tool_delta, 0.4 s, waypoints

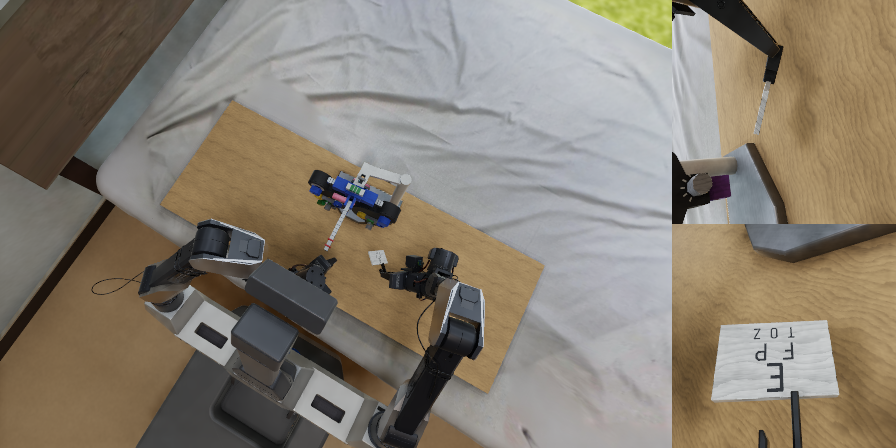R 151 1134 118, -62 73 28, 78 61 15, 17. L -8 1077 137, 60 67 44, -47 74 -48, 21. Camera 1229, 0 97 23, 100 0 0

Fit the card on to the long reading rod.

R498493501502500500483 L554479554508505525499
